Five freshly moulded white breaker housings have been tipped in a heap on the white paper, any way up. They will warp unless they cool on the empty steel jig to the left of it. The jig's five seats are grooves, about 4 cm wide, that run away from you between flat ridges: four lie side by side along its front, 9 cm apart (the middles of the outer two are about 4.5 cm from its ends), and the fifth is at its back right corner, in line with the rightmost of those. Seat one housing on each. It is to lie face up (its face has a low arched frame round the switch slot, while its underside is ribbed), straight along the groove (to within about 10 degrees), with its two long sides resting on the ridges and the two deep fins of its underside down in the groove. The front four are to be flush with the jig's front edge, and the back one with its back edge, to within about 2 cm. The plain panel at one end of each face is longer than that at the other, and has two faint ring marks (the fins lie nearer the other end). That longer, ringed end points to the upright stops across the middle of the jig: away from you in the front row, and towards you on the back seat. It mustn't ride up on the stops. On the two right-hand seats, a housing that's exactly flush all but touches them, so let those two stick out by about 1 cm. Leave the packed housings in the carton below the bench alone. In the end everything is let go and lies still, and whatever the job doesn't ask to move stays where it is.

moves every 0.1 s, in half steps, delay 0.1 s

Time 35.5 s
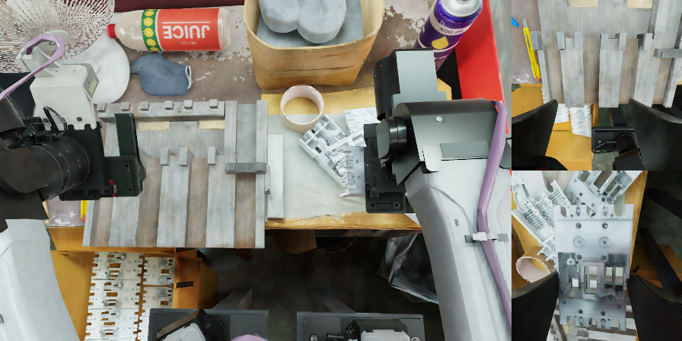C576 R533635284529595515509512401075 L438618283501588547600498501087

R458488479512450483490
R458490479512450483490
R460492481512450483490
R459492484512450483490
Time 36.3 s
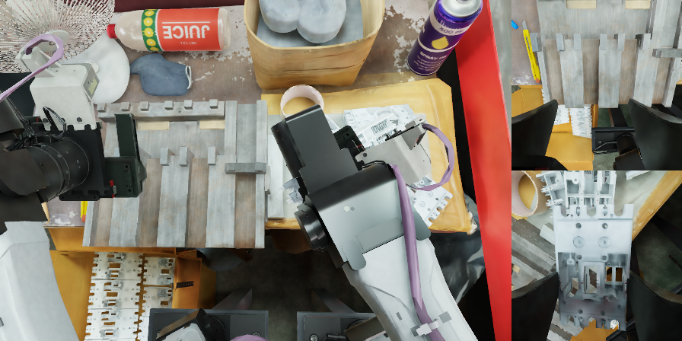C576 R513635279523588541561520423075 L438618283501588548600498500087

R460498485514452482490
R460500485514452482490
R462500487515452483490
R462500487515452483490
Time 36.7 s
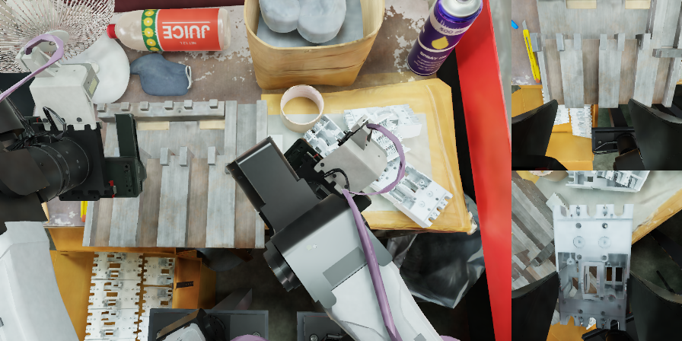C576 R502636276514585551580521443075 L438618283501588548600498500087

R462502487516452482490
R460502488516452482490
R460504488516452482490
R461504490516452482490
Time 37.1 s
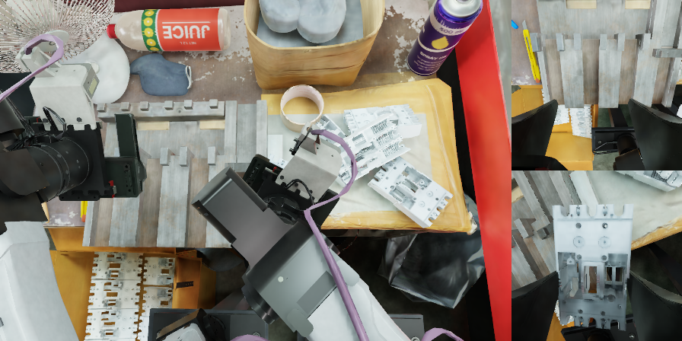C576 R492638274503580559592520468075 L438618283501588548600498500087

R464506490515452480490
R470506491514458482490
R481506495512466483490
R492514499510476487490
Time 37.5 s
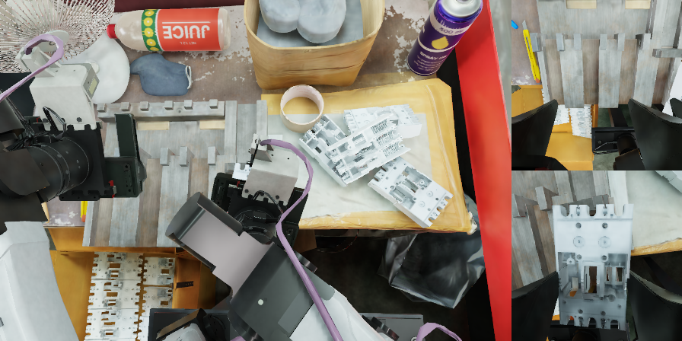C576 R485639272494577563598518488075 L438618283501588548600498500087

R498520501509484488490
R503520500506488488490
R504516502505490491490
R501514504507492492490
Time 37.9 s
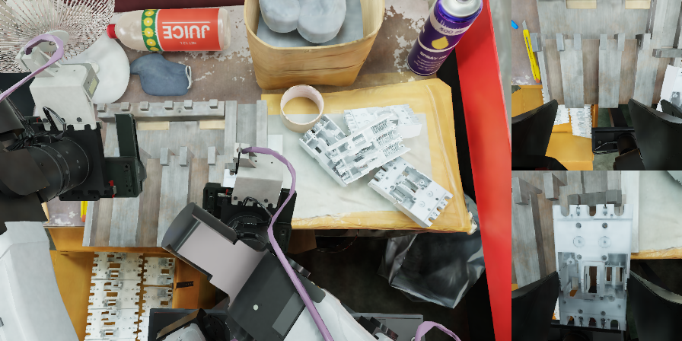C576 R483643271490576564599516496075 L438618283501588548600498500087

R502516503505492491490
R501516502505492491490
R504514505505494491490
R507508505505496493490
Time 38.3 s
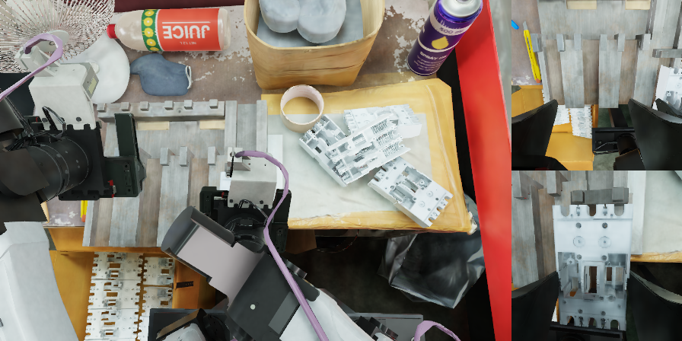C576 R482645271489576564599515499075 L438618283501588548600498500087

R509504505505498493490
R509500505505498493490
R508500507503498495490
R508498507505500496490
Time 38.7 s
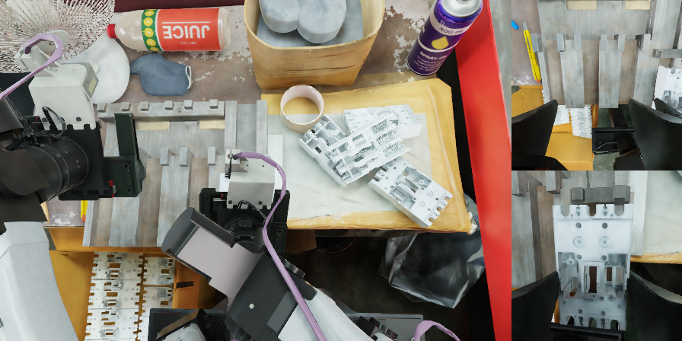C576 R482645271489576564599514500075 L438618283501588548600498500087

R507498505
R507498505
R504498502
hold
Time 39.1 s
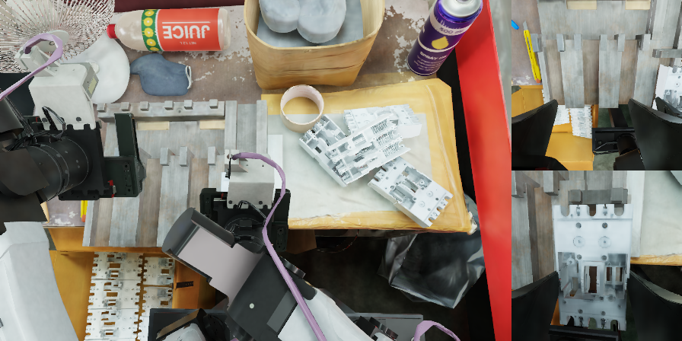C576 R483646271491575565599512500075 L438618283501588548600498500087

hold
R500496500
hold
R503494495499500496490
R507492492498502491490
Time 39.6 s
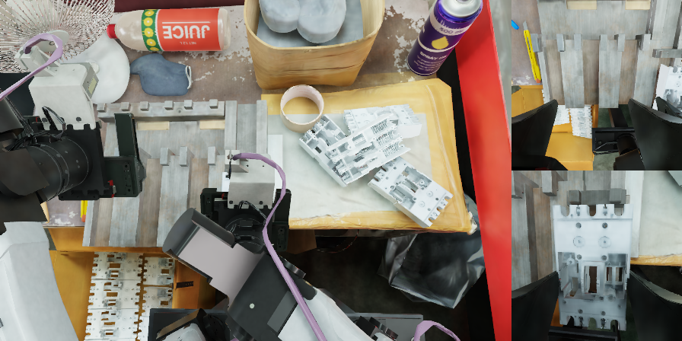C576 R484646271492576565600510500075 L438618283501588548600498500087

R505498493497502492490
R494498502
R488506504
R488516504
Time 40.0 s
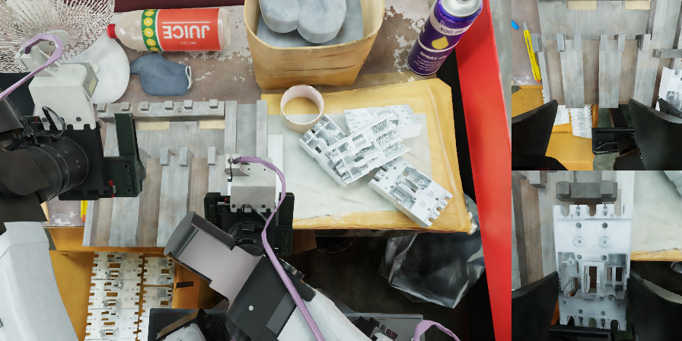C576 R485646270494576565600508500075 L438618283501588548600498500087

R492524503
R499530498
R502526496
R497522500
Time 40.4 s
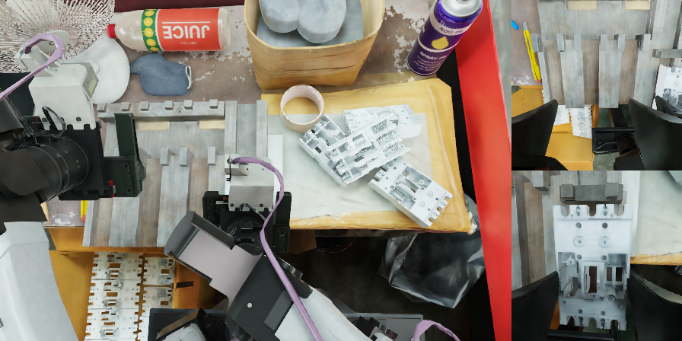C576 R484649271493576565600508500075 L438618283501588548600498500087

R492520503
R491524505
R494524505
R497518502
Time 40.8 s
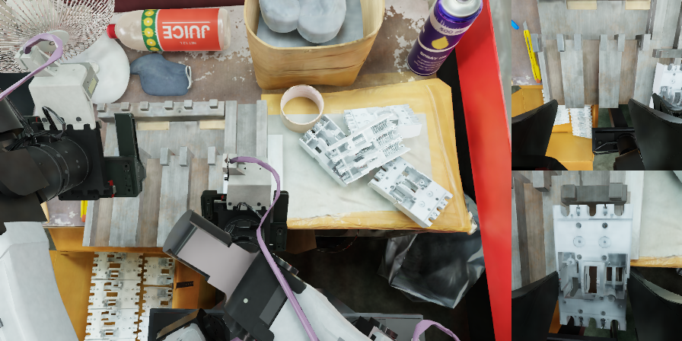C576 R483650272493575565600509500075 L438618283501588548600498500087

R500514500
R499512498
R500512497
R500512500
R500510500
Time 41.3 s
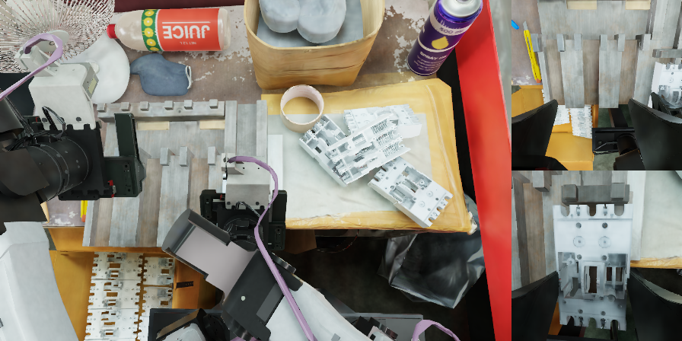C576 R483651272494576565600508500075 L438618283501588548600498500087

R500510500
R499504498
hold
hold
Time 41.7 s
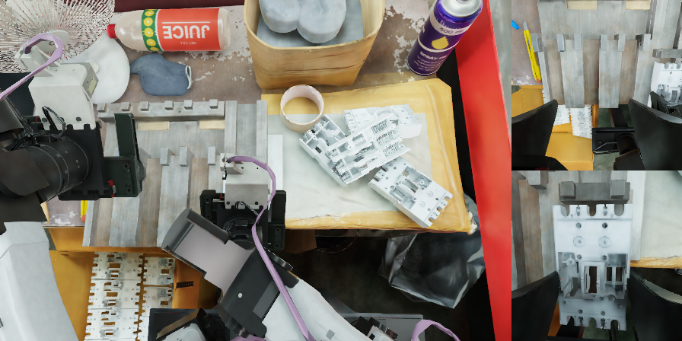C576 R483652272494576565600507500075 L438618283501588548600498500087

hold
R499500498500500500514
R499500498500500500510
R500500500500500500508
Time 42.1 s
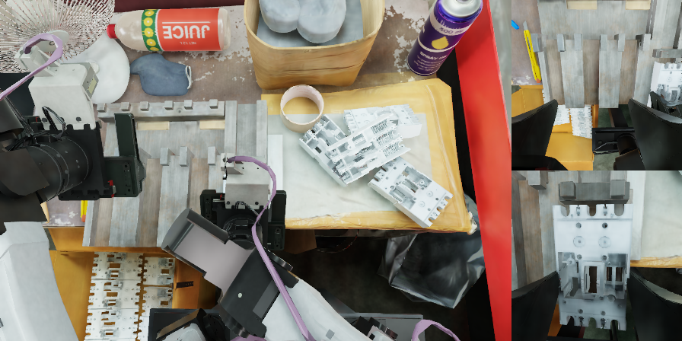C576 R483652272494576565600508500085 L438618283501588548600498500087

hold
hold
hold
R497484502
R493468508
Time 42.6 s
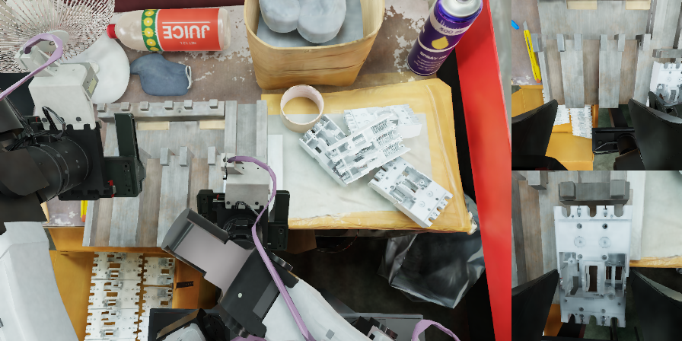C576 R483652272495576564600507500085 L438618283501588548600498500087

R495444509
R489422511504500505500
R493412511505498506500
R493408511505498509500
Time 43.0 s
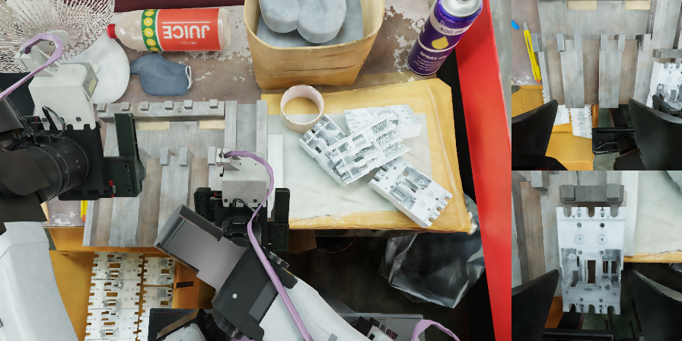C576 R484645271497578563600504499085 L438618283501588548600498500087

R508406514509506511500
R522408518510512513500
R544432524513524513500
R560452531515534516500
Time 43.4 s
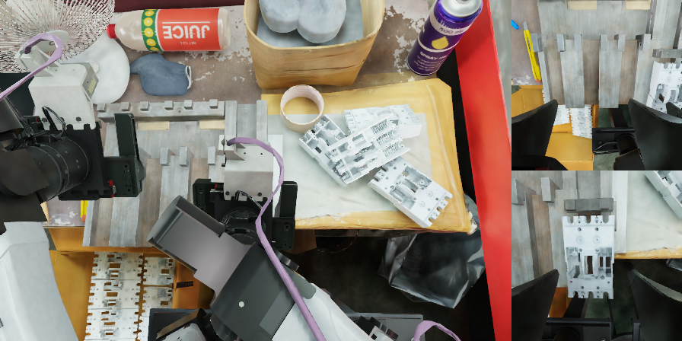C576 R488634274499576565599508492085 L438618283501588548600498500087

R576472535518542516500
R586490531518546514500
R591504528516548510474
R591506528514548512474
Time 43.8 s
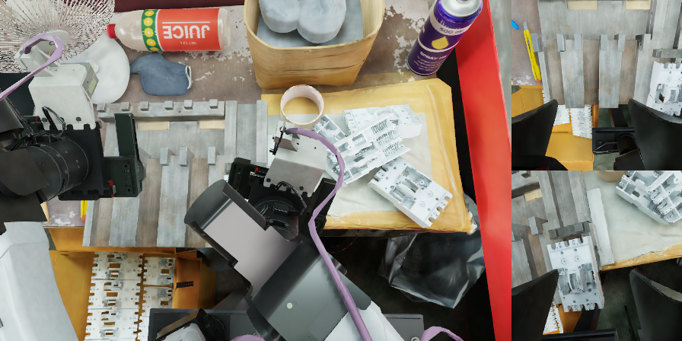C576 R499633278508572569595516473074 L438618283501588548600498500087

R592506529516550510485
R591504528517548512500
R591506528516548510500
R591506525514548512500
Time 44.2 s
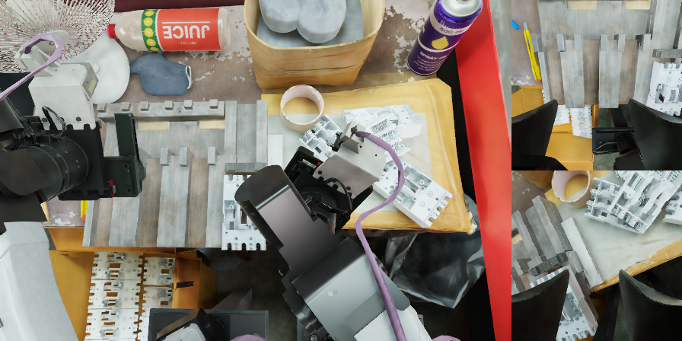C576 R515634284524567571581527448059 L438618283501588548600498500087

R590508523513548510500
R589508522513546510500
R561504513511532507500
R554504511509528505500
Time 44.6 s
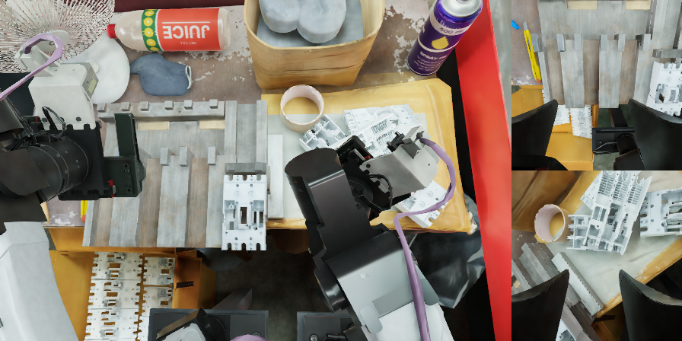C576 R527636288535565568567533434059 L438618283501588548600498500087

R550504512509526505500
R556508512509528505500
R538506506505520503500
R527514505504514502500
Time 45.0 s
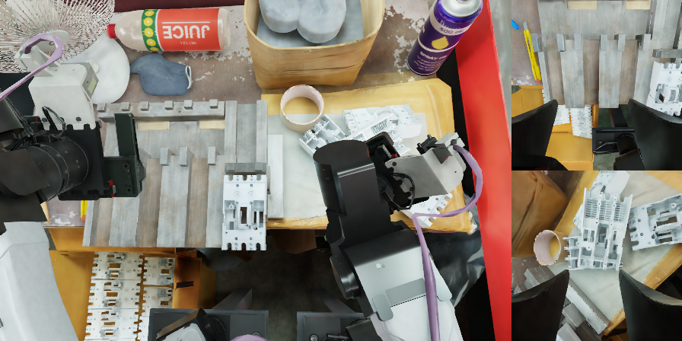C576 R534637291541563566556540427059 L438618283501588548600498500087

R519518508503512500500
R521524507500512500500
R519522505500510500500
R519518505500510500500
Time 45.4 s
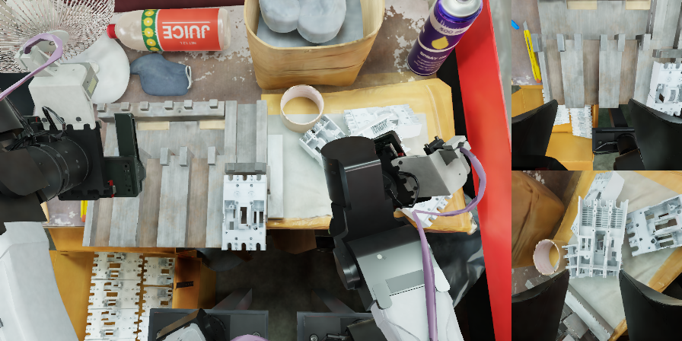C576 R536639292544562565552541425059 L438618283501588548600498500087

R518516504500508500500
R517518505500508500500
R515518503500508500500
R513514500
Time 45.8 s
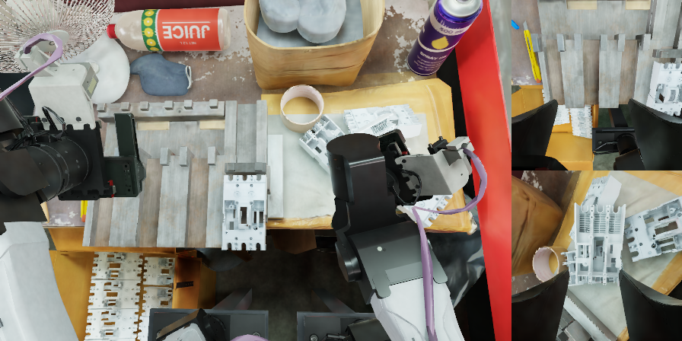C576 R537641294545562564549542424059 L438618283501588548600498500087

R510508497
R508504497
R506504498
R508504497
R508504497
R506504498
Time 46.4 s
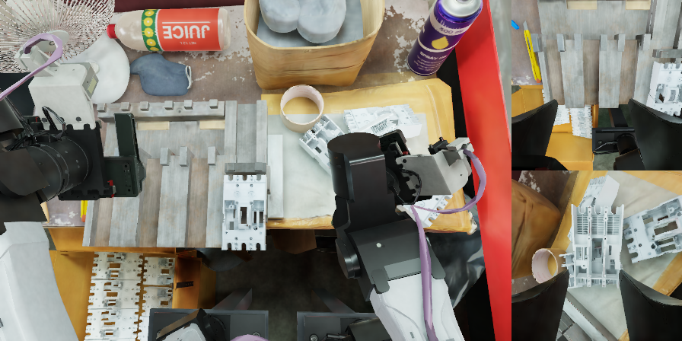C576 R538642294546562563548542423059 L438617283501588548600498500087

R504502499
hold
hold
hold
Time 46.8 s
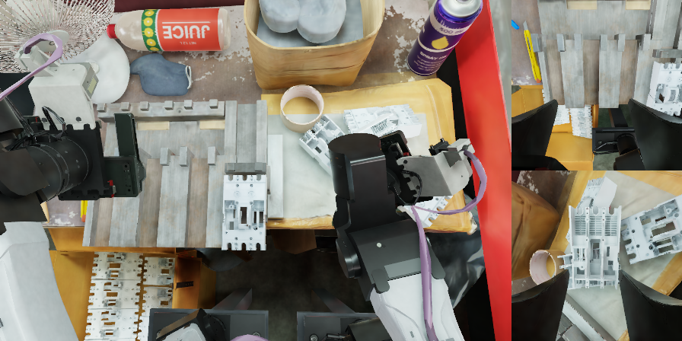C576 R538642294546562563548542423059 L438617283501588548600498500087

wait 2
R494504499493500495500
R488508497488500491500
R488510501489500493500
R487496516
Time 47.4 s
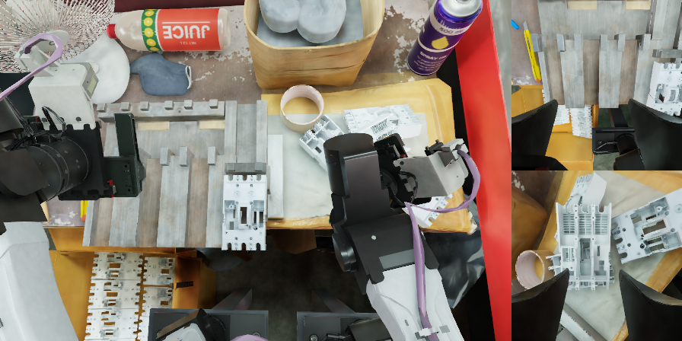C576 R539647291550565557549533419059 L438617283501588548600499500087

R489488521508500501500
R487490523508498501500
R488502520506498501500
R488514517
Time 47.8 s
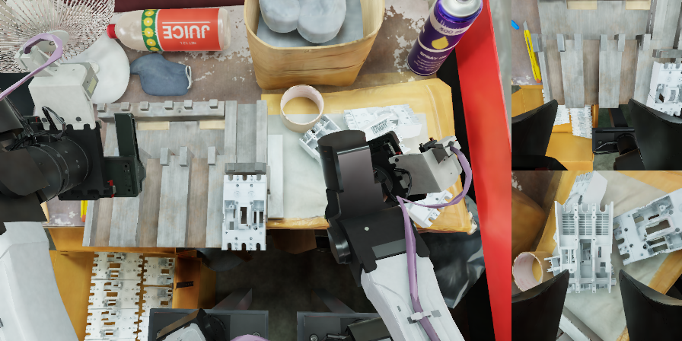C576 R538648295550564559548536420059 L438617283501588548600499500087

R487520513
R489522506
R491518505
R491512507
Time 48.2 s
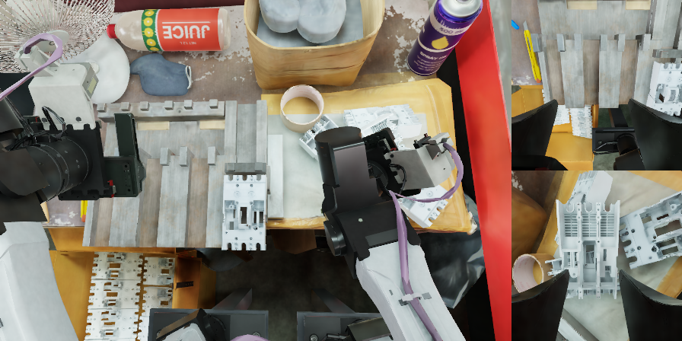C576 R538651296550563559548536420059 L438617283501588548600499500087

R490510510
R491512512
R492510509
R494506505
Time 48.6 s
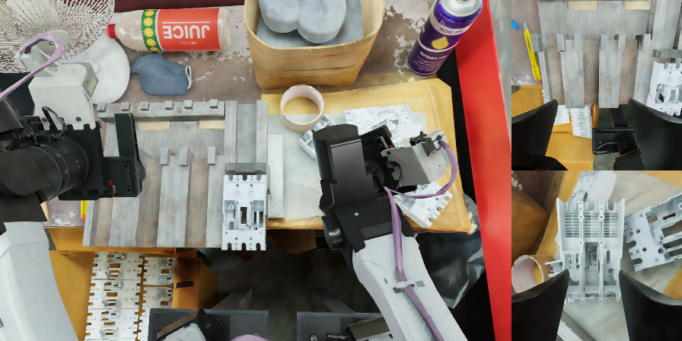C576 R537652298550563559548536420059 L438617283501588548600499500087

R494502502
R493502501
R491504502
R491504502
R493502501
R493502501
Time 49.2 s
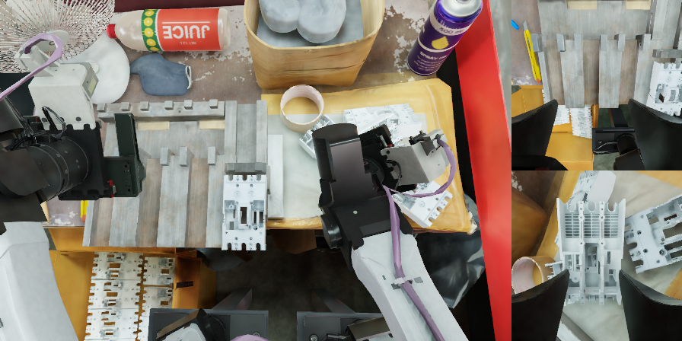C576 R538652298551563559548536420059 L438617283501588548600499500087

R493502501
R493502501
R493502501
R493502501
R493502501
R493502501
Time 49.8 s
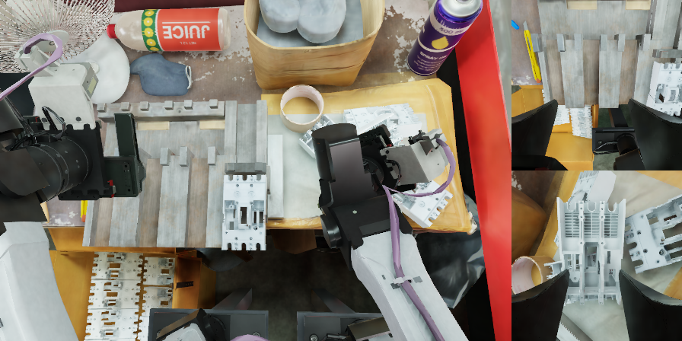C576 R537652298551563559549536420059 L438617283501588548600499500087

R496500501
R496500501
hold
hold
R497498502501500502485
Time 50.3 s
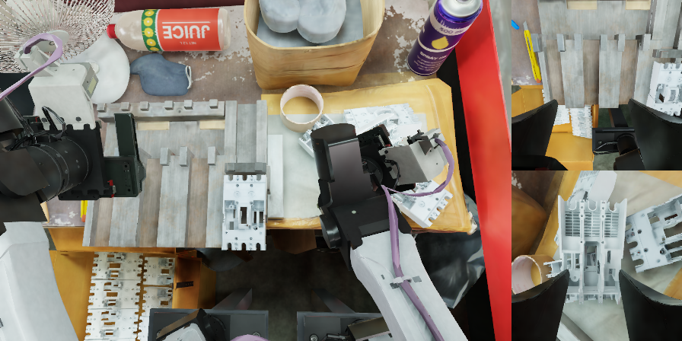C576 R537653298551563559549535420059 L438617283501588548600499500087

R497496505501500502485
R497496505501500502460
R499494506501502502460
R504492505502502499470
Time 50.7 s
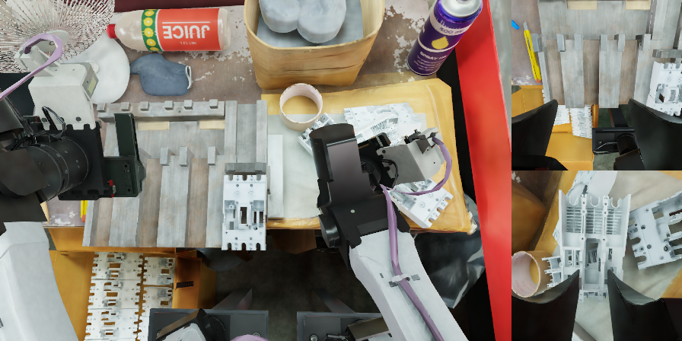C576 R536654298548565559550535421026 L438617283501588548600499500087

R505490506503502498475
R507490505503502498475
R505490503502504499475
R505474509 L515500506496498488500
R506458513 L529500510491496479500
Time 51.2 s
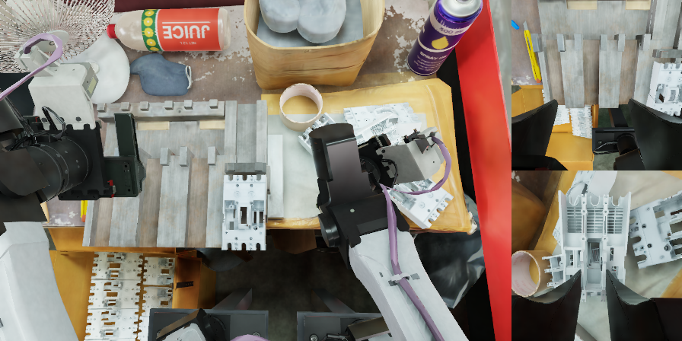C576 R536653298548566558550534420026 L438617283501588548600498501087

R507436515507502499490 L542502515488494469500
R508416514512504499490 L549506520487492461500
R506404508514502504490 L556506522487492457500
R505392506517500512490 L559502523487494457500
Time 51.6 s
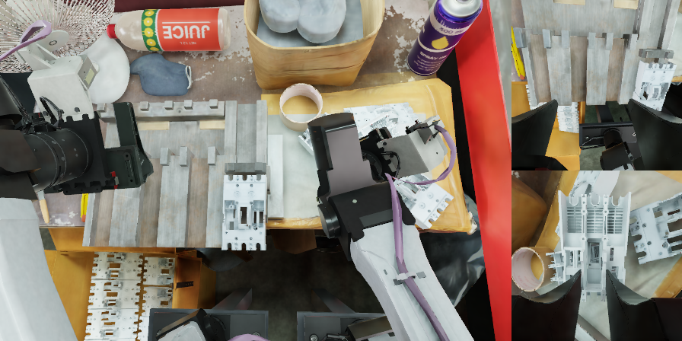C576 R535647298547568556551531419026 L443617285512590542598484506087

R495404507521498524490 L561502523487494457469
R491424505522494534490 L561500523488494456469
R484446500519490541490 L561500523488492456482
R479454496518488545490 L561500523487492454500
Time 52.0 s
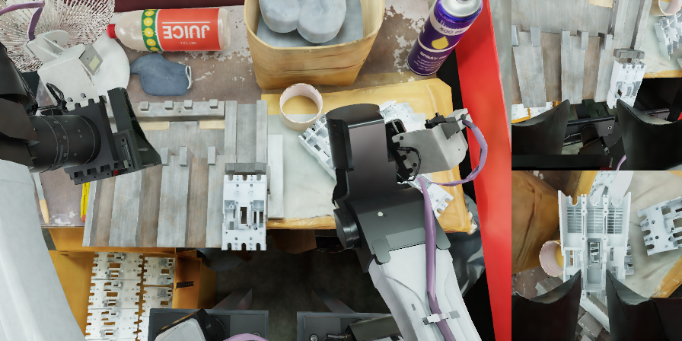C576 R533637298534571562546544423026 L450617287527589538593466513057

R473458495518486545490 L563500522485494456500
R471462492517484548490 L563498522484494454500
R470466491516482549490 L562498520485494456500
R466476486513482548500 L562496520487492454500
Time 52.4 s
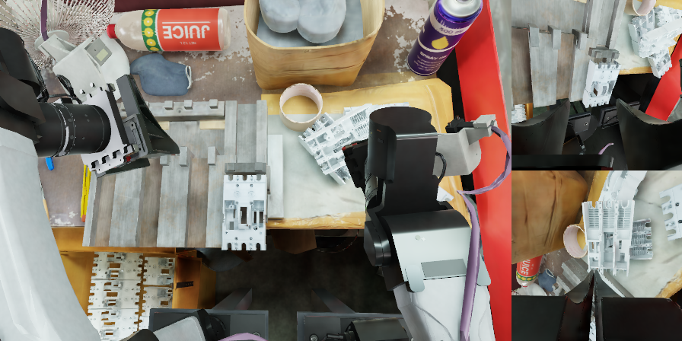C576 R529630298510571570537563431000 L458617291544584533583448520057

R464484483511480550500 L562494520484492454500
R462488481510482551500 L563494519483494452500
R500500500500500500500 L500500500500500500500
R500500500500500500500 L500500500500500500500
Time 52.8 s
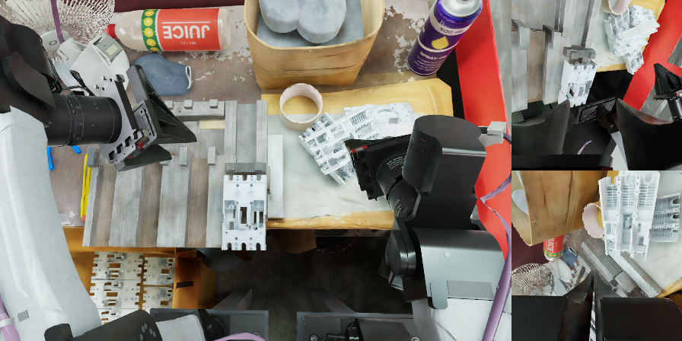C576 R526629297494569572530570435000 L463617293553579530575439526057

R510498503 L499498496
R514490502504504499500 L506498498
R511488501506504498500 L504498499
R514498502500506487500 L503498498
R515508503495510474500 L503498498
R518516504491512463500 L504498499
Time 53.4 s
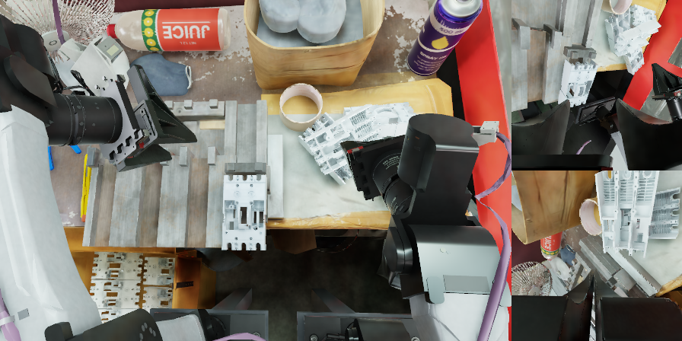C576 R525632296498573568534565432000 L462617292553580530576440526057

R525514509492516458500 L504498499
R533508510494518457500 L503498498
R536504510496518460500 L503498498
R535500508499518463500 L503498498
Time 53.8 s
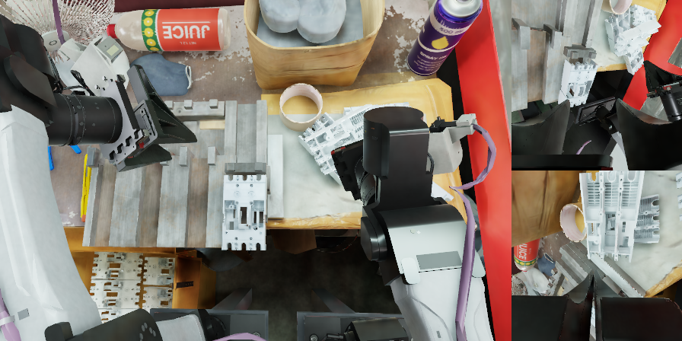C576 R525636297511577563542554427000 L462617292553580530576440526057

R533498507498518466540 L503498498
R531498506500516467540
R530498509500516467540
R526492507501514476519
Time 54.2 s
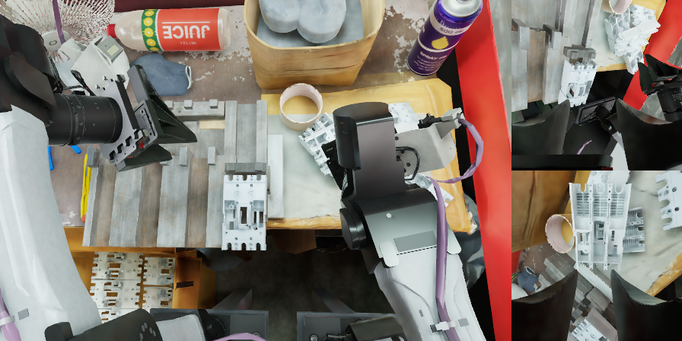C576 R526639296524577559548543423046 L462617293553579530576440525057

R526486507505514483513
R523480507507512489500
R518480506508508491500
R515482506508508494500
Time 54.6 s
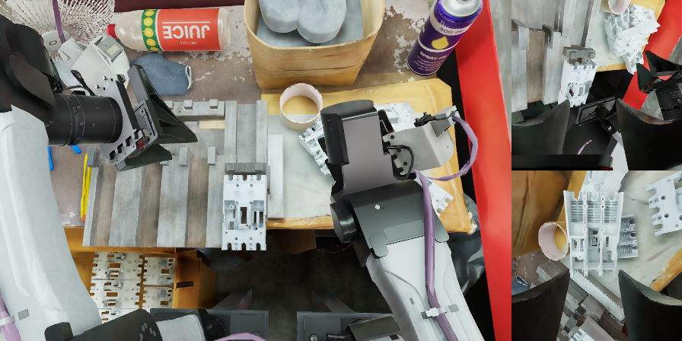C576 R528639297530576557547540422058 L463617292553579531576440525057

R515484506508506494500
R512486506506506495500
R508486504506504498500
R504488505
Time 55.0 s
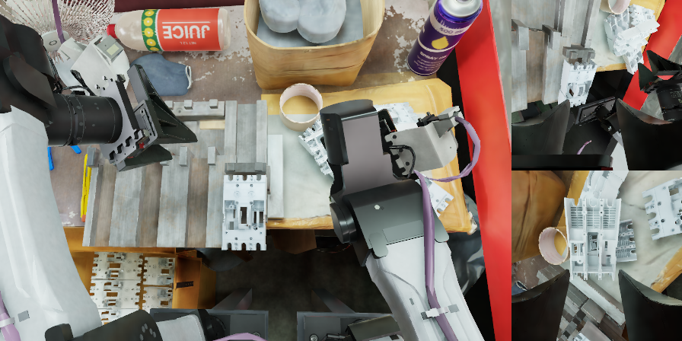C576 R529638297533575558547540421058 L463617292553579531576440525057

R501492502
R498494501
R498496501
hold
